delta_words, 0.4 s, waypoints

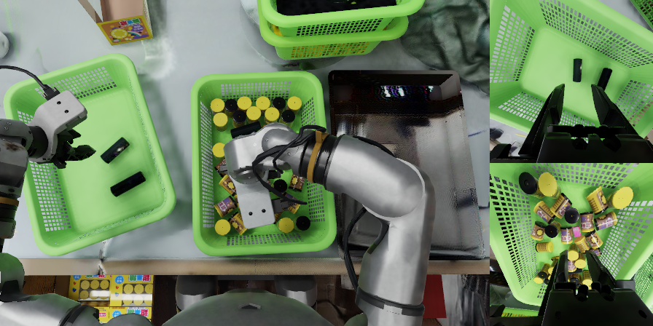R 20 605 100, 8 100 2, -98 8 -19, 27. L -290 592 161, 24 94 24, 71 -1 -70, 39. Camera 708, 1 98 21, 100 -1 0

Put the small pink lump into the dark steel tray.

R left 2 down 12 near 6 tipnear 1 ccw 4 tipright 1 close 1 L right 0 tipaway 0 close 1
